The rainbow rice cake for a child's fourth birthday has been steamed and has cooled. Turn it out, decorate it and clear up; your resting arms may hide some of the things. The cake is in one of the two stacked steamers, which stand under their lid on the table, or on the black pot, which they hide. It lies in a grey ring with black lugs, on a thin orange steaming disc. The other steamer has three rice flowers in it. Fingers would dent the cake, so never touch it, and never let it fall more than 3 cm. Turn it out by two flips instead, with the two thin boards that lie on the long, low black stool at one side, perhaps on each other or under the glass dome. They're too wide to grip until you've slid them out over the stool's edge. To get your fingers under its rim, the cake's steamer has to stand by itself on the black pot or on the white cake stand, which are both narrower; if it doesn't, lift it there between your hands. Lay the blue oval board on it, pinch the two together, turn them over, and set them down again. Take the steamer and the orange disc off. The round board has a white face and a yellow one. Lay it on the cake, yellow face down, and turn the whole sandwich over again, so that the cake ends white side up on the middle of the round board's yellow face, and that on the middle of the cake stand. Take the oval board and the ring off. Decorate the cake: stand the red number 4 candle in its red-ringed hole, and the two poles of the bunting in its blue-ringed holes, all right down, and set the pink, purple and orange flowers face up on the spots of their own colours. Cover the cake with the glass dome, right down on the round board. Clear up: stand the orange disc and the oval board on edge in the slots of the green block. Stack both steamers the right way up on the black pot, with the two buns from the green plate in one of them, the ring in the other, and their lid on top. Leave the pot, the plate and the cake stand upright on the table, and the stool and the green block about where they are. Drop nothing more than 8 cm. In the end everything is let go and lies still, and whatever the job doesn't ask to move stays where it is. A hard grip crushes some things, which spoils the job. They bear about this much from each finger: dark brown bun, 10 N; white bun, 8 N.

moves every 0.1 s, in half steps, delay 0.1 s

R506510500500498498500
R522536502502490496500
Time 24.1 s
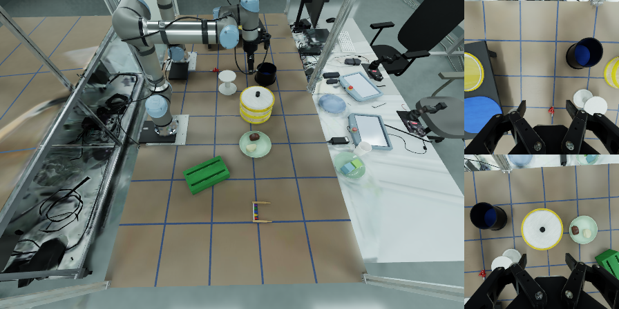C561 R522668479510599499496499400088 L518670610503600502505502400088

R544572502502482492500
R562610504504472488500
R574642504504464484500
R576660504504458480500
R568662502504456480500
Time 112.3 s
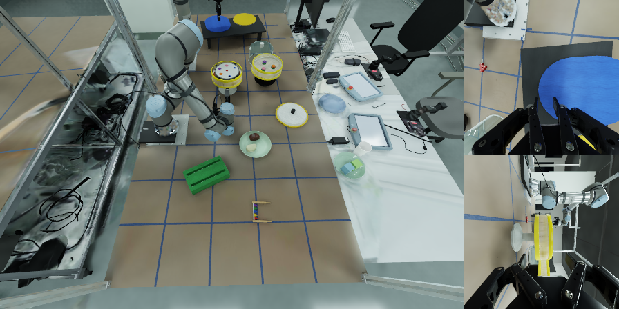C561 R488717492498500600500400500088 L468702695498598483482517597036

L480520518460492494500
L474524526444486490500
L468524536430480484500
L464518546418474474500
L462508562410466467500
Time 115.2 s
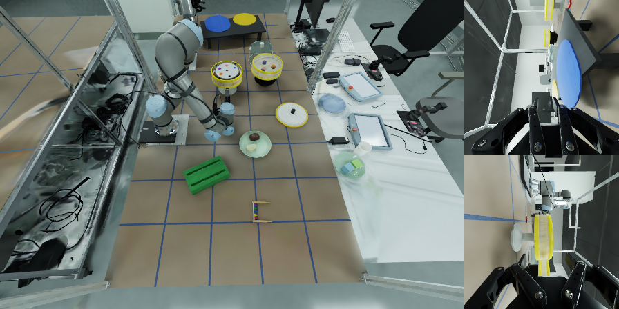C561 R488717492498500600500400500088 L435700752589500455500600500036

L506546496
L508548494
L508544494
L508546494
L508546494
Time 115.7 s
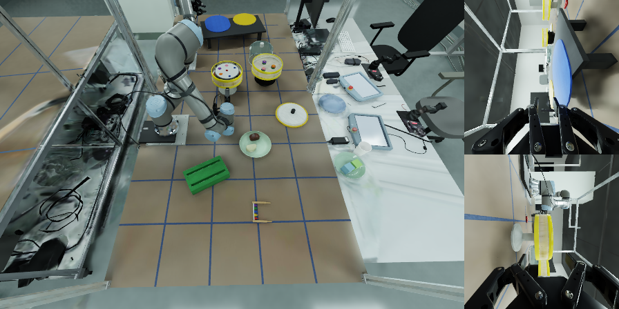C561 R488717492498500600500400500088 L435707752589500455500600500036

L508548494
L508548494
L508550494
L508550494
L508544496
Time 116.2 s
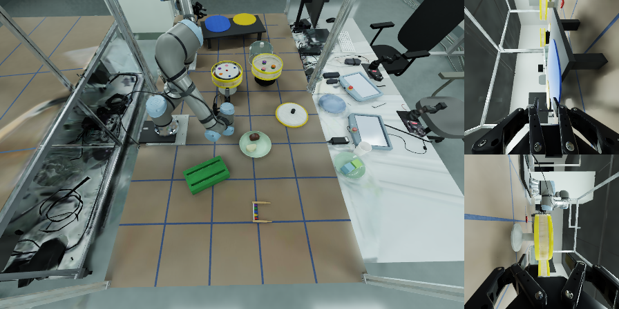C561 R488717492498500600500400500088 L436714751589500455500600500036

L516538492
L526530486
L534526482
L538522480
L542522478
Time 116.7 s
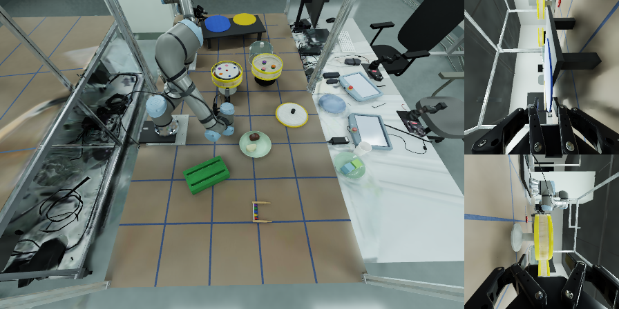C561 R488717492498500600500400500088 L439719750589500455500600500036

L542520478
L534514482
L524508488
L514504492
L508500494500500500464
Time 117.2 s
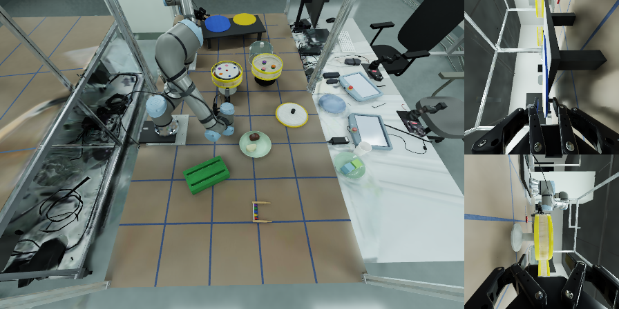C561 R488717492498500600500400500088 L444722748589500455500600500036

L506498496500500500464
L504498498500500500464
L504498498
L502498498500500500479
L502498498500500500495
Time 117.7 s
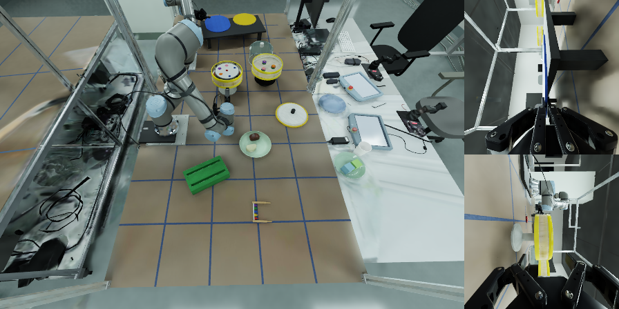C561 R488717492498500600500400500088 L444722747589500455500600500006

L502498498500500500495
L502498498500500500495
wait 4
L502460500
L500420500
L512398464
L524388430
L524414432
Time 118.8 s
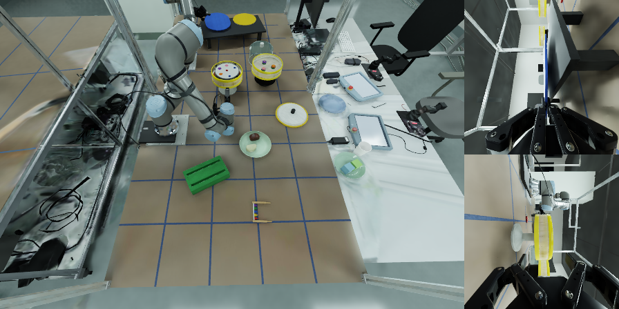C561 R488717492498500600500400500088 L445715746589500455500600500006

L520442444
L512468466
L506484482
L502494492
hold
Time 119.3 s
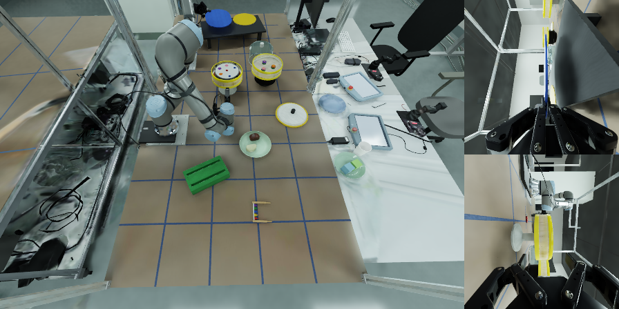C561 R488717492498500600500400500088 L447706739589500455500600500006

hold
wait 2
L508502498500502500495
L532500484500508500495
L572500462500516500495
L618500429500524500495
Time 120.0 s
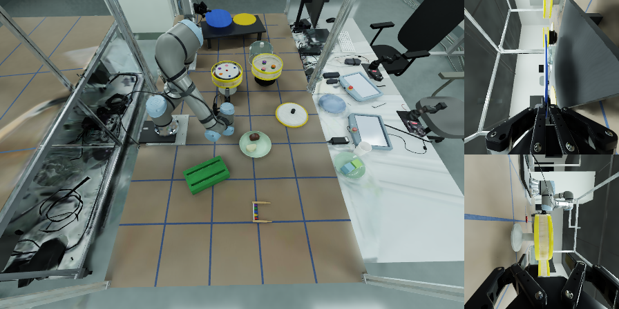C561 R488717492498500600500400500088 L449706737589500454500600500006

L661498393500534500495
L699498351500544500495
L663498373500536500495
L681498337498544500495
L693498297498550498495
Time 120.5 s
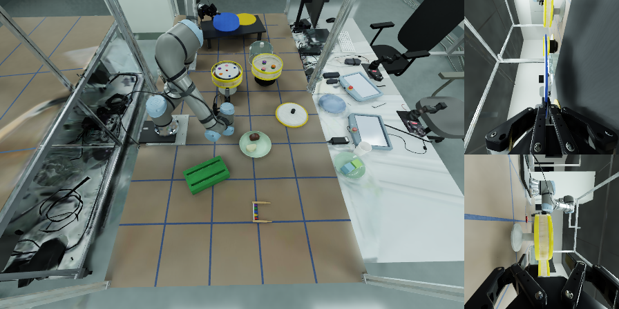C561 R488717492498500600500400500088 L472705722580499440500600499006

L655498329498540498495
L669498281498548498495
L621500333500536500495
L633498279500546500495
L636498225498554500495
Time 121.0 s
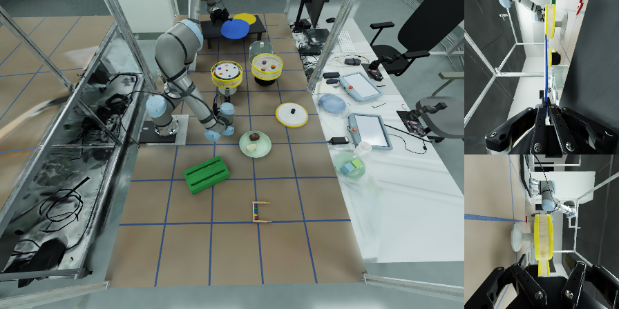C561 R488717492498500600500400500088 L497705694564498423500600498006

L500500500500500500495
L500500500500500500494
L480500540500492500495
L480500538500492500495
L488502522
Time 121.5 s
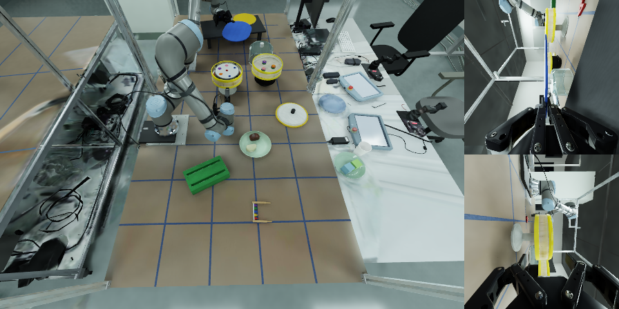C561 R488717492498500600500400500088 L500705688561498421500600498006

L494502512
L496502508
L498502506
L498502504
L498502504
hold
L504472488
L508442474
L508442476
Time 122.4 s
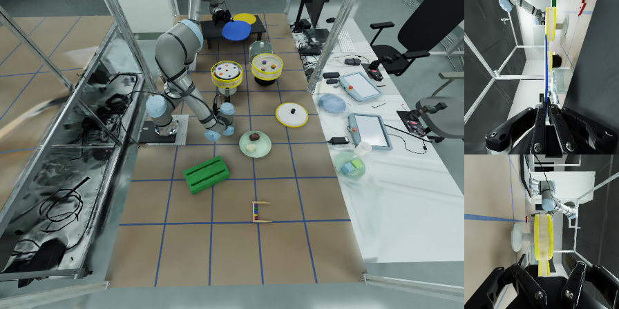C561 R488717492498500600500400500088 L499704690562498422500600498006

L508454478
L506472486
L504486492
L502492496
L500496498
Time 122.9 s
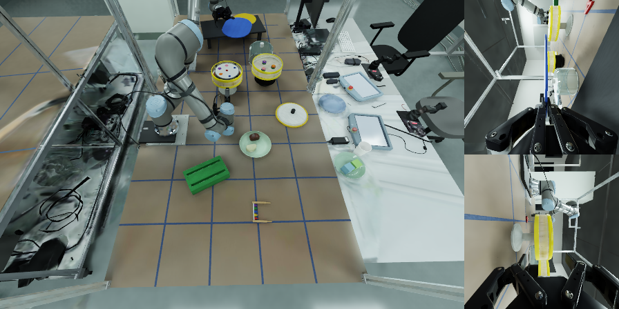C561 R488717492498500600500400500088 L500698687562498422500600498006

hold
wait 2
L506502488500504500495
L524504456500510500495
L549506404500520500495
L575510342500532500495
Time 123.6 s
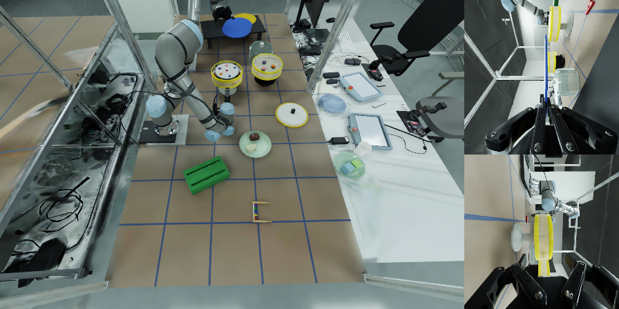C561 R488717492498500600500400500088 L501697685561498421500600498006

L593512277500544500495
L575510310500538500495
L575512266500544500495
L564514222498552500495
L547512270498542500495
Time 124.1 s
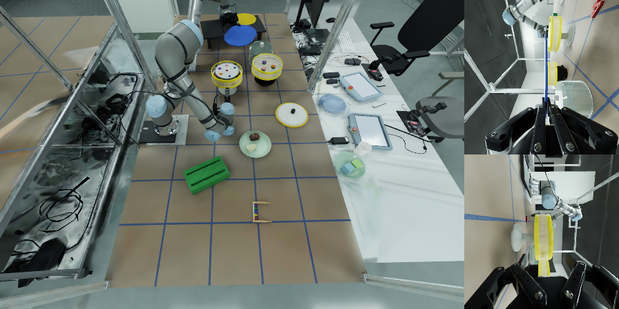C561 R488717492498500600500400500088 L513699657544498410500600498006

L534514226498550500495
L519510296498538500495
L503512252500546500495
L482514216500552500495
L479512266500542500495
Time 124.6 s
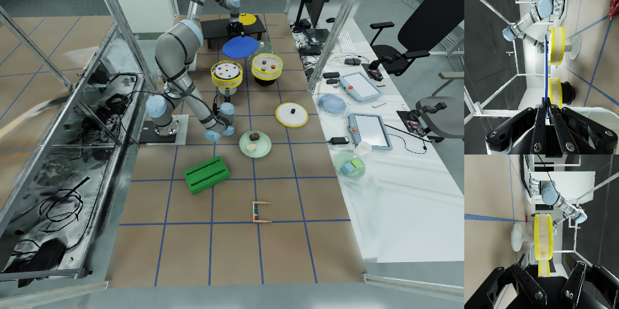C561 R488717492498500600500400500088 L518701620522497402499600497006

L458512244500546500495
L440512246498548500495
L447510300498538500495
L437510306498538500495
L437510332500532500495
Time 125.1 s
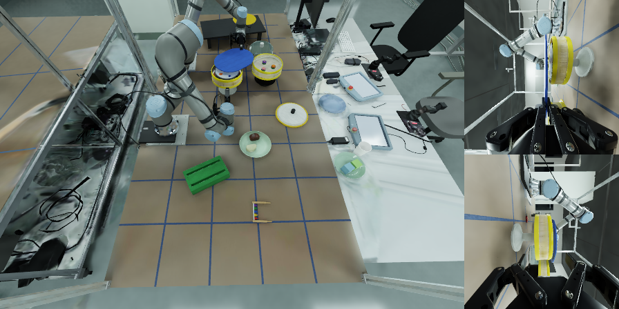C561 R488717492498500600500400500088 L512702582498497400498600497006

L445508364500526500495
L459506406500518500495
L476504444500510500495
L488502470
L494502486
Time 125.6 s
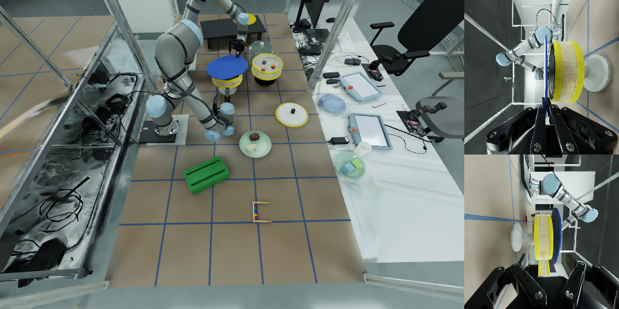C561 R488717492498500600500400500088 L505703564486496401498600497006

L498500494
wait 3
L500512498
L500524496
L500526496
L500528496
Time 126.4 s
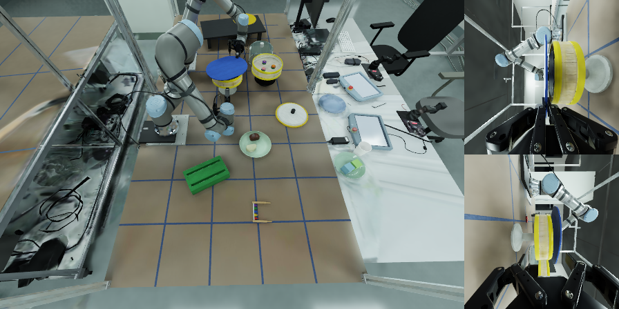C561 R488717492498500600500400500088 L504704563485496401498600497006

L500526498
L500520498
L500514500
L500508500500500500514
L500506500500500500513
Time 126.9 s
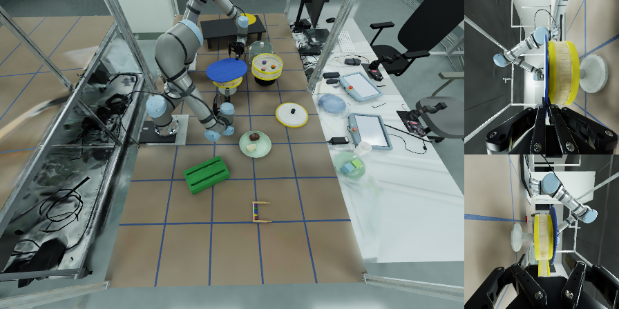C561 R488717492498500600500400500088 L504707562485496401498600497006

L500504500500500500513
L500504500500500500513
hold
hold
hold
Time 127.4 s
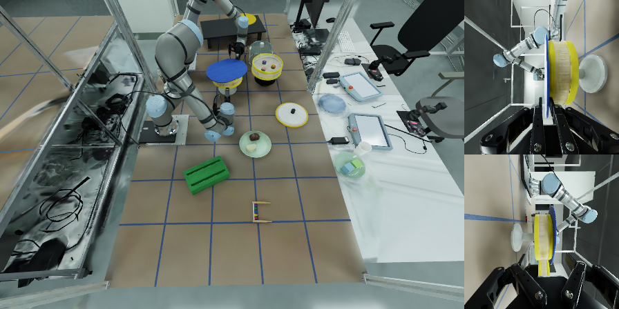C561 R488717492498500600500400500088 L504708562485497401498600497019

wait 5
L500498512
L502498524
L504498534
L508498544
L508498546
L508500538
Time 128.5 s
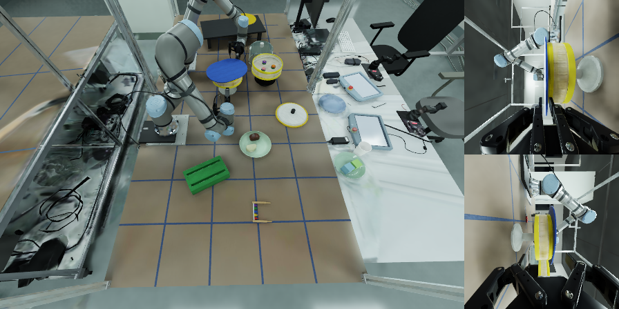C561 R488717492498500600500400500088 L504708566485496401498600497019

L508480540
L508460540
L506436534500500500540
L504416524500500500540
L502430516500500500540
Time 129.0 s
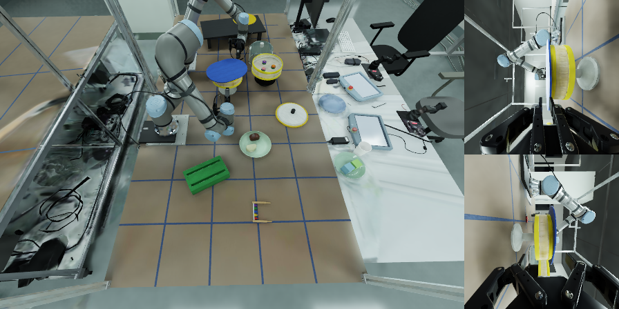C561 R488717492498500600500400500088 L505704571485496401498600496019

L502448508500500500540
L502468506500500500540
L502482504500500500538
L502490502500500500529
L502494502500500500529
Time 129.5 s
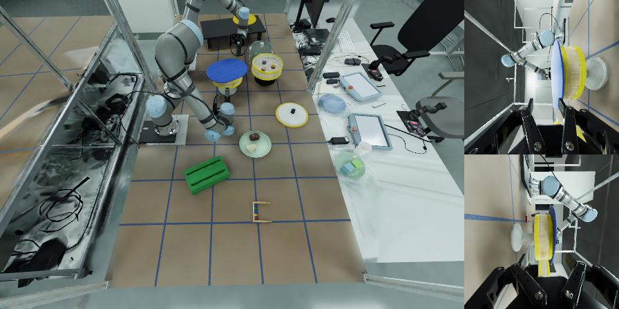C561 R488717492498500600500400500088 L506697572485496401497600496066

L502496502500500500516
L502496502
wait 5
L492512502502498498500
L470540506502492498500
L442576508504484498500
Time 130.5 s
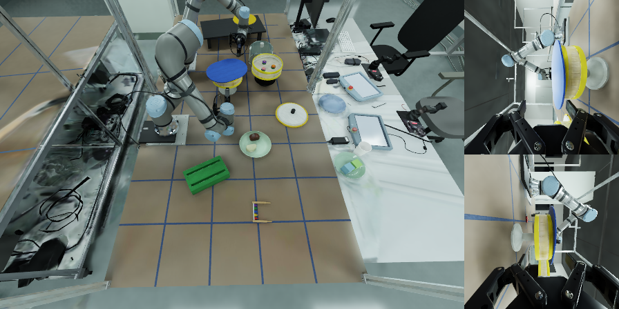C561 R488717492498500600500400500088 L506697573485496401498600496088

L410606507504476498500
L388620501506472498500
L382616493506472498500
L398592489506476498500
L428562488504484498500
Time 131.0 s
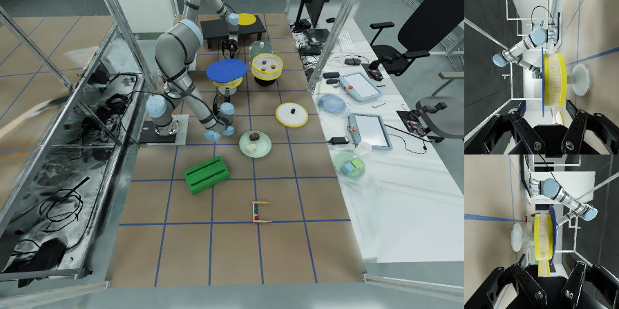C561 R488717492498500600500400500088 L493711574496499400499600499088

L456536492502490498500
L476520494
L488510496
L494504498
L496502498
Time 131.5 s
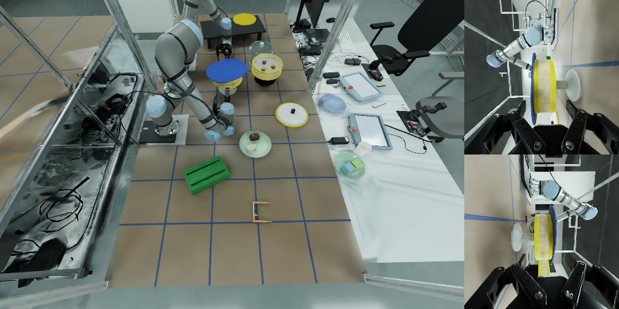C561 R488717492498500600500400500088 L486717573502500400500600500088

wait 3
R498500512 L500500492
R498500524 L500498484
R498500536 L500498478
R498500544 L500496472
R496498548 L500496470
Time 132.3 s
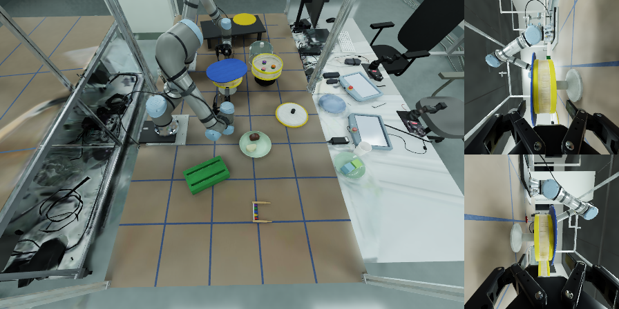C561 R488717495498500600500400500088 L486717571502500400500600500088

R496498548 L500494470
R496498548 L500494470
R496498548 L500494470
R498498546 L500496472
R498498542 L500498474
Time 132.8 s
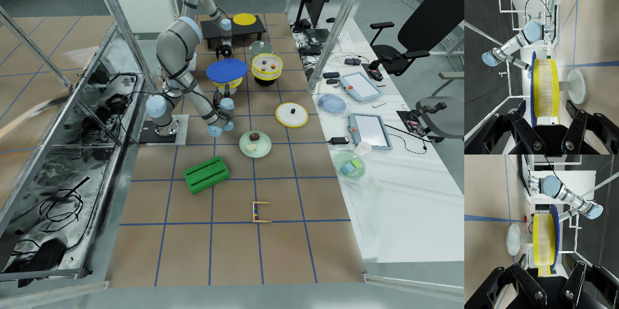C561 R488717502498500600500400500088 L486716567502500400501600500088

R498500538 L500498476
R498500536 L500500476
R498500532 L498500478
R500500530 L498500480
R500500526 L498500482
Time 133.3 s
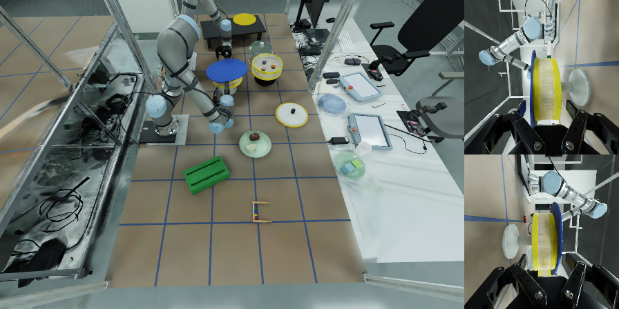C561 R487717507498500600500400500088 L486716564502500400501600500088

R500498524 L500500484
R500498520 L500500486
R500500518 L500500486
R500500516 L500500488
R500500516 L498500488
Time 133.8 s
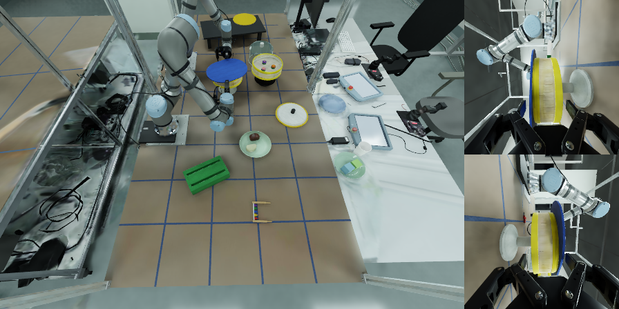C561 R487717511498500600500400500088 L486716562502500400501600500088

R500500514 L498500490
R500500514 L498500490
R500500512 L498500492
R500500510 L500500492
R500500510 L500500492
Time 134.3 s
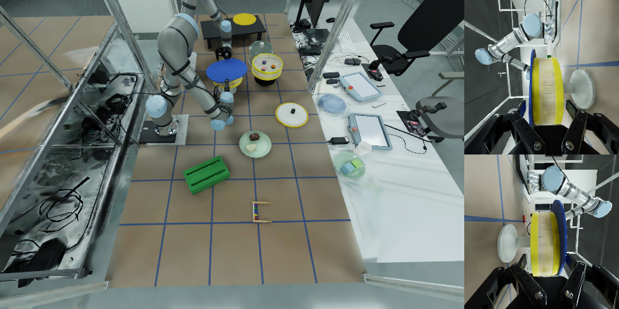C561 R487717513498500600500400500088 L486716560502500400501600500088

R500500508 L500500492
R500500508 L500500494
R500500508 L500500494
R500500510 L500500494
R500500510 L500500494
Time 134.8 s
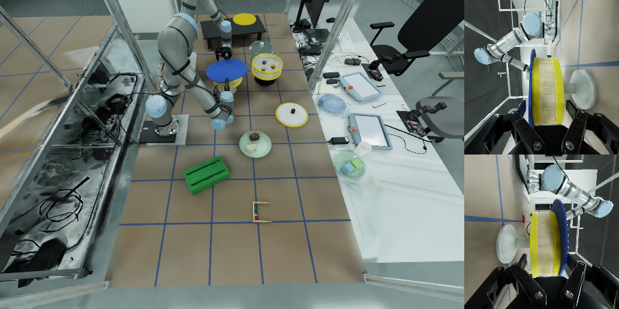C561 R487717514498500600500400500088 L486716560502500400501600500088

R500500510 L500500492
R500500508 L500500492
R500500508 L498500494
R500500506 L498500494
R502500504 L498500496
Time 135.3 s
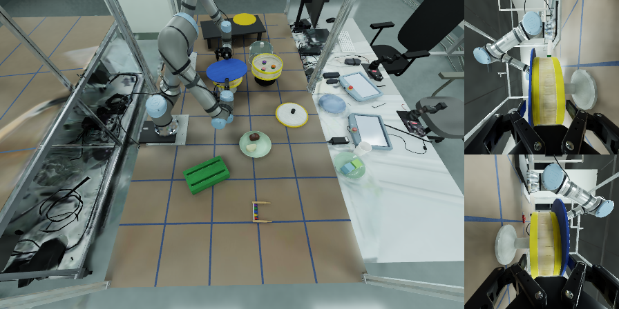C561 R487717515498500600500400500088 L486716559502500400501600500088

R502500502500500500460 L498502496500500502460
R502500502500500500460 L500502498500500502460
R502500500500500500460 L500502498500500502460
R500500500
R500500500500500502460 L498500498500500500460
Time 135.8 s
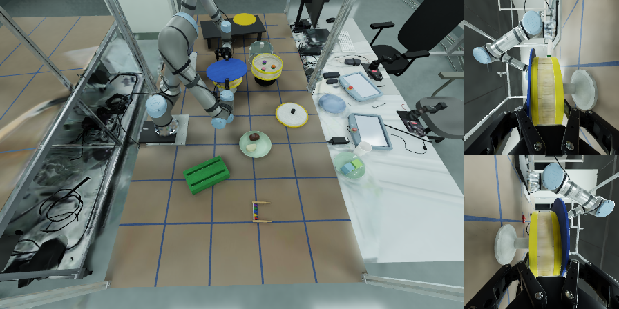C561 R487717516498500600500400500073 L486716559502500400500600500073

R500500500500500500460 L498500498500500500460
R500500500500500500460 L498500498500500500460
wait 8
R500466500 L498466500
R500432500 L498432500
R500418500500500484490 L498416500500500484490
R500414500500500466490 L500414500500500466490
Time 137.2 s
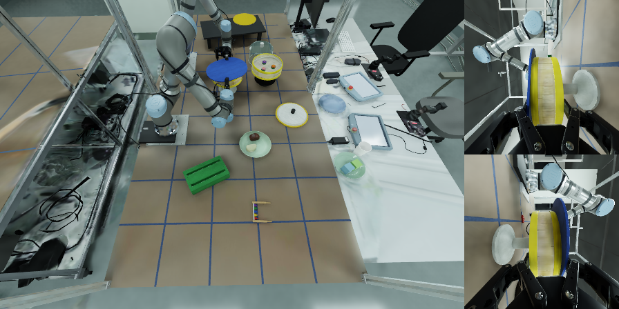C561 R487714516498500600500400500073 L486713559503500400500600500073

R500420500500500450490 L500420500502502450490
R500428500500500440490 L500426500502502438490
R500434500502500434490 L500432500502500434490
R500438500502500430490 L500438500502500430490
R500442500502500430490 L500442500502500430490
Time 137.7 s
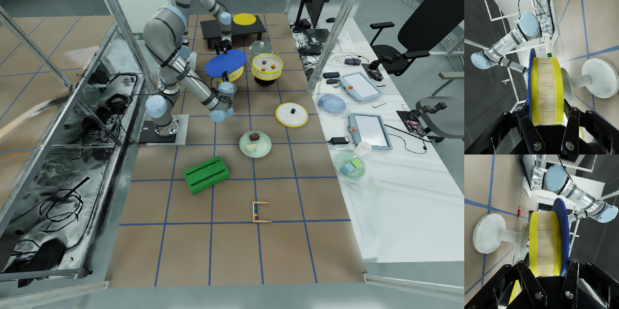C561 R487702516498500600475403500073 L486701559502500400525597501073

R500444500502500428490 L500446500502500430490
R500448500502500428490 L500450500502500430490
R500452500502500428490 L500454500502500428490
R500458500502500428490 L500458500502500428490
R500462500502500428490 L500462500502500428490
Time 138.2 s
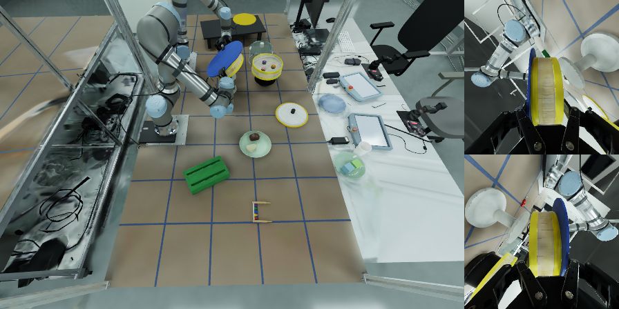C561 R487695516498500600442419499073 L486693559502500400558581501073

R500466500500500428490 L502468500502500428490
R500470500500500430490 L502472500502500430490
R500468500500500430490 L502470500502500430490
R500466500502500430490 L502466500502500428490
R500460500502500428490 L502460500502500428490
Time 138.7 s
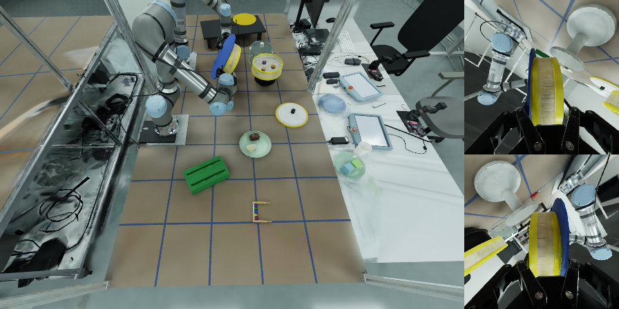C561 R487690516498500600416446499073 L486689559502500400584554502073

R500456500502500428490 L502456500502500428490
R498456500502498428490 L502456500502500428490
R498458500502498428490 L502458500502500428490
R498462500502498428490 L502462500502500428490
R498468502502500428490 L502468502502500428490
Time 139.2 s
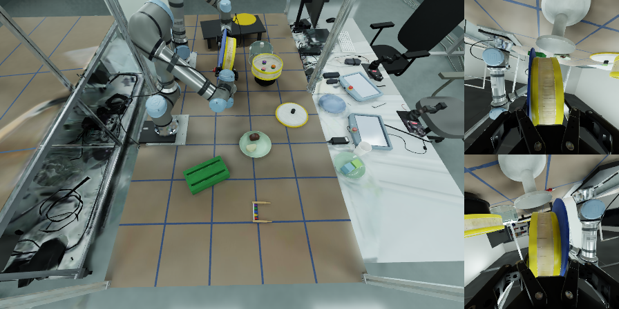C561 R488684516498500600402480498073 L486683559502500400598520502073

R498474502502500428490 L502474502502500428490
R498480502502500430490 L502480502502500428490
R498488502502500430490 L502488502502500430490
R498494502502500430490 L502494500502500430490
R498502502502500430490 L502502500502500430490
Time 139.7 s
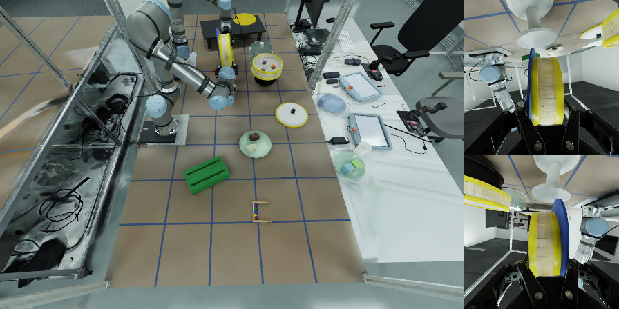C561 R488680516499500600402517499073 L486679559502500400598483502073

R498508502500498428490 L502508500502500428490
R498516500500498428490 L502516500502500428490
R498522500500498428490 L502524500502500428490
R496532500502498430490 L502532500502500430490
R496538500502498430490 L500538500502500430490
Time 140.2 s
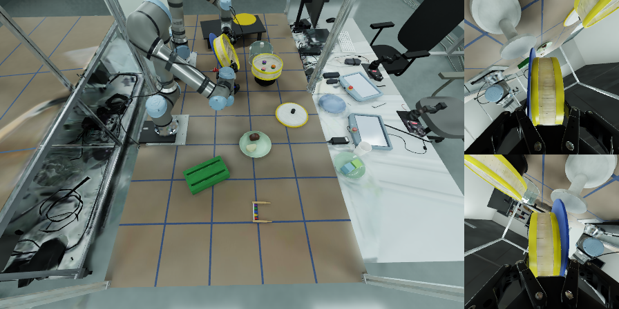C561 R488682516499500600415552499073 L486681559502500400585448501073

R496542502502498432490 L500542500502500432490
R496546502502500434490 L500546500502500434490
R496540502502500446490 L500540500500500446490
R496542502502500450490 L500540500500500450490
R496544502502500452490 L500542500500500452490
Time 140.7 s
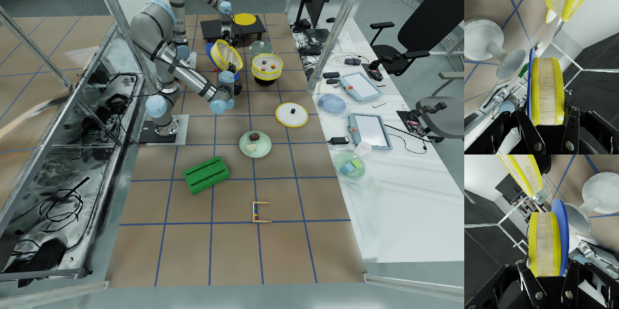C561 R488688516498500600438578499073 L486687559502500400562422501073

R498542502502500456490 L502542500500500454490
R498546502502498456490 L502544500500500454490
R498546500500498456490 L500546500500500456490
R498548500500498456490 L500548500502500456490
R496538500500500464490 L500538500502500464490
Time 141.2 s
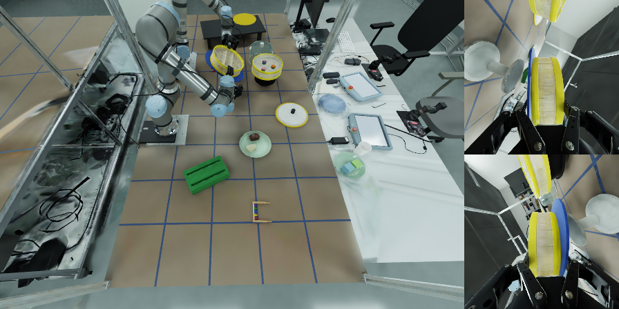C561 R488694516498500600458591499073 L486693559502500400542409501073

R496538500500500466490 L500538500502500466490
R496538500502500468490 L500536500500500468490
R498538500502500470490 L500536500500500470490
R498538500502500470490 L500536500500500470490
R500532500500500474490 L500532500500500474490
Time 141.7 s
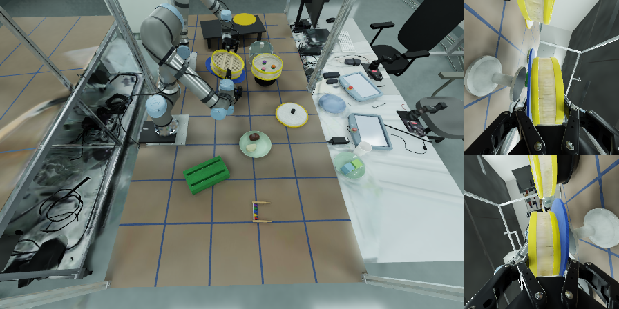C561 R487700516498500600476597500073 L486699559502500400524403500073

R500530500500500476490 L500530500500500476490
R500528500500500478490 L500526500500500478490
R500526500500500480490 L500526500500500480490
R500524500500500482490 L500524500500500482490
R500522500500500484490 L498522500500500484490
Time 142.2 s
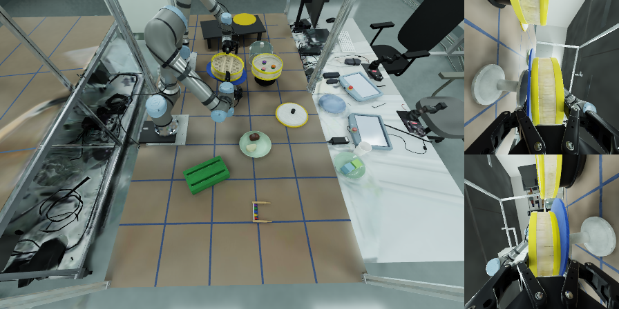C561 R487704516498500600488599500073 L486703559502500400512401500073

R498520500500500486490 L498520500500500486490
R498518500502500486490 L498518500500500486490
R498518500502500488490 L500516500500500488490
R500516500502500488490 L500516500500500488490
R500514500500500490490 L500514500500500490490
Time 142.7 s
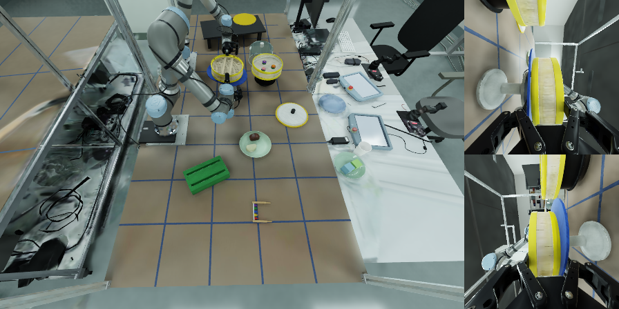C561 R487707516498500600496600500073 L486706559502500400504400500073

R500510500500500492490 L500510500500500492490
R500510500 L500510500
R500508500 L500508500
R500510500 L500508500
R500510500 L500510500
